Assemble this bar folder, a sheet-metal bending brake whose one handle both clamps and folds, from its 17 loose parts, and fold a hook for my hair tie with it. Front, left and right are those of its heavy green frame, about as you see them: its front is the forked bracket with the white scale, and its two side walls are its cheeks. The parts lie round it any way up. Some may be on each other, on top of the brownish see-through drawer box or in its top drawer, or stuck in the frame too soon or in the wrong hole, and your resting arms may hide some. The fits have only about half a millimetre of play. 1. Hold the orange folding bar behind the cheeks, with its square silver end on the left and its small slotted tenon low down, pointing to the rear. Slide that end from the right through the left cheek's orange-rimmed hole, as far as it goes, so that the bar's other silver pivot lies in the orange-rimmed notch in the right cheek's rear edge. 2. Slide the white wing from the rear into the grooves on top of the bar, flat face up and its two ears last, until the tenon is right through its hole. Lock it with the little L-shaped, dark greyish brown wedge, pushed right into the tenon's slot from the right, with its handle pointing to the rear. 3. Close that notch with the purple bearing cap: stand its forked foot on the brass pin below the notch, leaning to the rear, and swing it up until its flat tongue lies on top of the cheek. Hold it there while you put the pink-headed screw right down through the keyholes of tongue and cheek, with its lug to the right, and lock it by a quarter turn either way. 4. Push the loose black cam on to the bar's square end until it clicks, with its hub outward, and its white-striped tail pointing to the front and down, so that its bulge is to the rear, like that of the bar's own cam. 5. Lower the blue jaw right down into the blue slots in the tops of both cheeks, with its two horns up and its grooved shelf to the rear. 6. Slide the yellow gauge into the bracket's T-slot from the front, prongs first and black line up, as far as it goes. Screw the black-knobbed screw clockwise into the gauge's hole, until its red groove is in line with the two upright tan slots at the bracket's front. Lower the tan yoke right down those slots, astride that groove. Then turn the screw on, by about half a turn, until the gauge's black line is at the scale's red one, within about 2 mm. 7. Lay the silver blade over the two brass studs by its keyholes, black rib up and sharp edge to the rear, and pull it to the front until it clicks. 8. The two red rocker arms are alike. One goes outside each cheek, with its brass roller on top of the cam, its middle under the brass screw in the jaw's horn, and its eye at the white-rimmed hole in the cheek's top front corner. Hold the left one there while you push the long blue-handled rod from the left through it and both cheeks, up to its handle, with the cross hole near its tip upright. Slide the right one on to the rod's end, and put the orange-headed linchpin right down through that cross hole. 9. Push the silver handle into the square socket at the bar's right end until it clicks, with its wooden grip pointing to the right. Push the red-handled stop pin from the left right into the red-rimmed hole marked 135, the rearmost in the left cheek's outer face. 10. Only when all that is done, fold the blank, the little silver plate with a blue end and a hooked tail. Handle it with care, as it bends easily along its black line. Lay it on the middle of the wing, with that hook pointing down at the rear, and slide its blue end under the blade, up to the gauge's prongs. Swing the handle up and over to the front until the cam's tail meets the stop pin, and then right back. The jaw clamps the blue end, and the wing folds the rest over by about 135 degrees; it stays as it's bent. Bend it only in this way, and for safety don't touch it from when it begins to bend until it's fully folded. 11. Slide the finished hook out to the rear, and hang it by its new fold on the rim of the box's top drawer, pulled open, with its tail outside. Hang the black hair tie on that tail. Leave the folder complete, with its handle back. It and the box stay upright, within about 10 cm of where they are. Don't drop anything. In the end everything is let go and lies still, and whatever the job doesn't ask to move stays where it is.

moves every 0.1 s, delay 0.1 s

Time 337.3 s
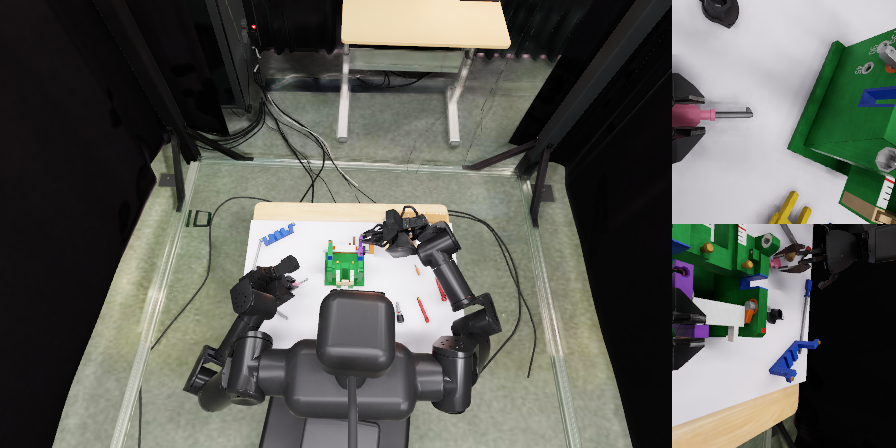C563 R526801390413549504503496600009e603778307 L466826355549585521540499409017e415790268

L479481493
L493494498
hold
hold
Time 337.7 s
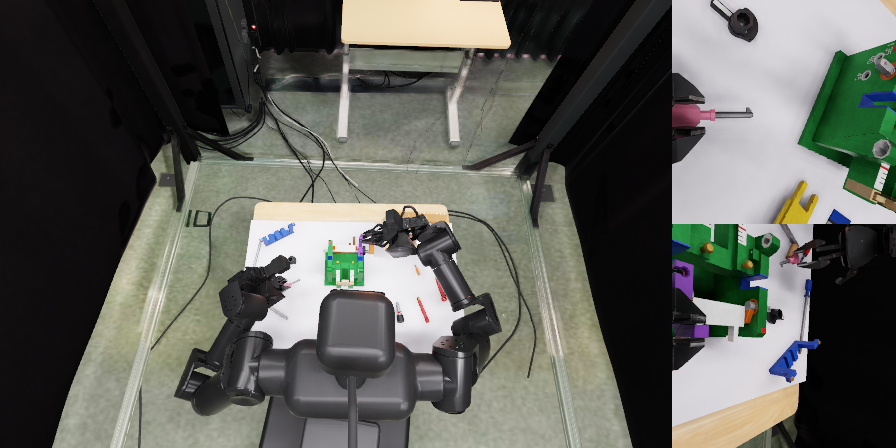C563 R526801390413549504503496600009e603778307 L460820352548585521541500409017e412788266

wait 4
L504497504502501500490e502502501
L513490512507506501490e506505508
L526479523514513503490e510508518
L537469529519520506490e514509528
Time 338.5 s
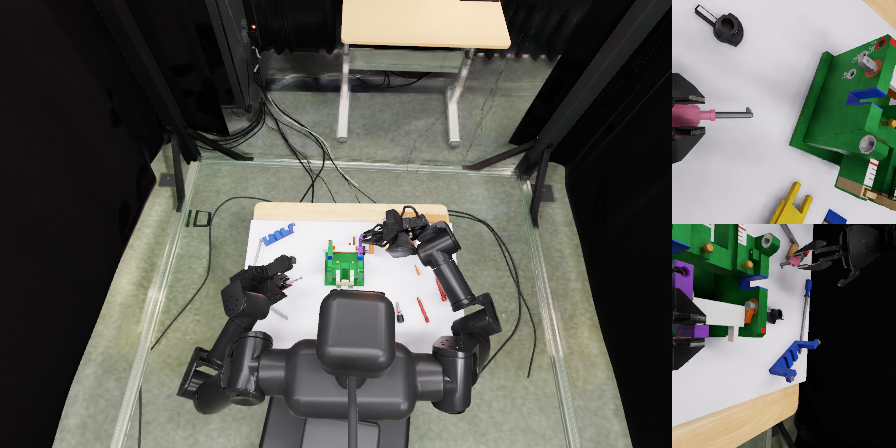C563 R526801390413549504503496600009e603778307 L463818356549584524535507407017e414789268

L546461532522524509490e517509536
L551455531525526511490e519508541
L553452528527526514490e520505543
L551452522527525516490e520502543
